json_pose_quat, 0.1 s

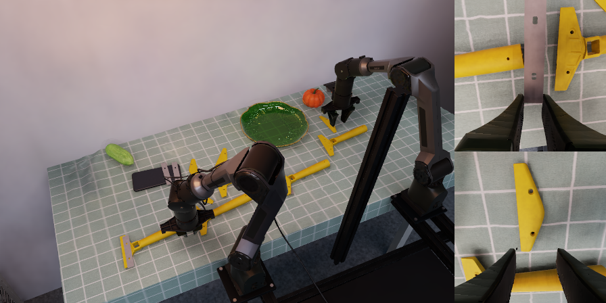R 388 -273 45, -5 -3 -100, -5 -100 3, 39. L 169 386 51, 19 -9 -98, -13 -99 7, 17. Camera -459 557 1016, 64 -29 -71, -42 -91 0
{"right": {"position": [0.388, -0.273, 0.045], "rotation": [0.016, 0.999, -0.025, -0.023], "gripper": 0.039}, "left": {"position": [0.169, 0.386, 0.051], "rotation": [0.039, 0.993, -0.061, 0.096], "gripper": 0.017}}

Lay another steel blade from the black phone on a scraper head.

{"right": {"position": [0.394, -0.270, 0.049], "rotation": [0.002, 1.000, -0.006, -0.013], "gripper": 0.040}, "left": {"position": [0.162, 0.382, 0.048], "rotation": [0.046, 0.993, -0.060, 0.095], "gripper": 0.012}}
